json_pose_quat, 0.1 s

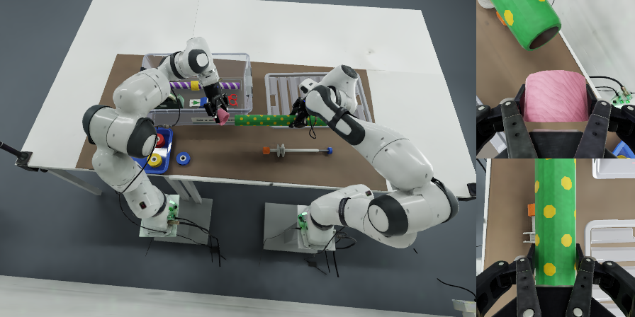R 368 -213 230, -3 37 -93, 100 7 0, 50. L 364 103 216, -58 -34 -74, -77 51 38, 66. Camera -240 -4 1171, 39 2 -92, 7 -100 1
{"right": {"position": [0.368, -0.213, 0.230], "rotation": [0.141, -0.668, -0.719, -0.128], "gripper": 0.050}, "left": {"position": [0.364, 0.103, 0.216], "rotation": [0.360, 0.495, -0.791, -0.012], "gripper": 0.066}}

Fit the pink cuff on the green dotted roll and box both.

{"right": {"position": [0.370, -0.213, 0.230], "rotation": [0.143, -0.669, -0.718, -0.128], "gripper": 0.010}, "left": {"position": [0.370, 0.093, 0.224], "rotation": [0.373, 0.489, -0.788, 0.010], "gripper": 0.026}}
